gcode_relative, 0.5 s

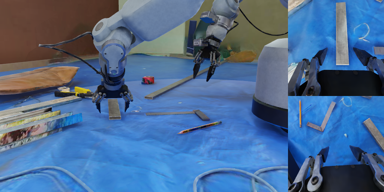R 252 -20 101, 19 33 -93, 87 -50 0, 70. L 467 279 17, 34 -46 -82, -81 -59 -1, 81. Camera -7 979 266, 44 -87 -23, -89 -45 0

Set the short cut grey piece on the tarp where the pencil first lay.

T1 G91 G1 X0.0 Y0.0 Z0.0 A0.0 B0.0 C0.0 S69.6
T2 G91 G1 X-0.5 Y-0.3 Z-1.3 A0.0 B0.0 C0.0 S80.4
